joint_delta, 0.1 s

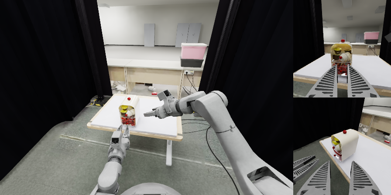R joints -51 -17 -18 -123 9 -78 27, 468 7 242, 60 54 -59, 67 -74 0, 64. L joints 94 -2 7 -105 4 -4 6, 438 168 150, 99 0 -10, 0 -100 0, 29. Base. Camera -119 27 684, 87 0 -50, 0 -100 0

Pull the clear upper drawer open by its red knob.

R500500500500500500500501 L500500500500500500500501 B509495504
